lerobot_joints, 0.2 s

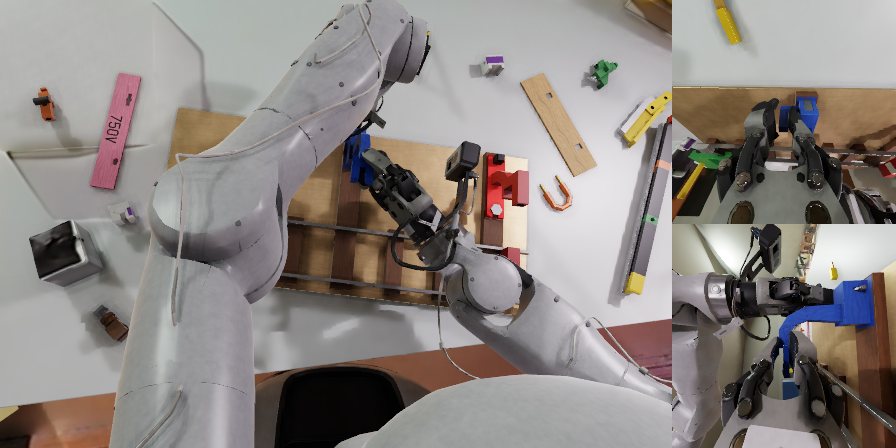R joints -77 -69 40 -89 18 -12 -9, 431 40 134, 80 60 -3, -3 -1 -100, 13. L joints 16 -90 -10 -37 17 28 -73, 511 70 59, 2 5 -100, -14 -99 -6, 12. Camera 155 195 868, 23 -14 -96, -3 -99 14
{"right_j1.pos": -76.9, "right_j2.pos": -68.5, "right_j3.pos": 40.3, "right_j4.pos": -89.5, "right_j5.pos": 17.6, "right_j6.pos": -11.7, "right_j7.pos": -8.9, "right_grip.pos": 11, "left_j1.pos": 16.3, "left_j2.pos": -90.4, "left_j3.pos": -10.4, "left_j4.pos": -36.6, "left_j5.pos": 17.2, "left_j6.pos": 28.2, "left_j7.pos": -73.0, "left_grip.pos": 10}

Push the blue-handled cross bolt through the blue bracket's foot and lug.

{"right_j1.pos": -76.9, "right_j2.pos": -68.5, "right_j3.pos": 40.3, "right_j4.pos": -89.5, "right_j5.pos": 17.6, "right_j6.pos": -11.7, "right_j7.pos": -8.9, "right_grip.pos": 0, "left_j1.pos": 16.3, "left_j2.pos": -91.1, "left_j3.pos": -10.4, "left_j4.pos": -36.0, "left_j5.pos": 17.2, "left_j6.pos": 28.2, "left_j7.pos": -73.0, "left_grip.pos": 0}
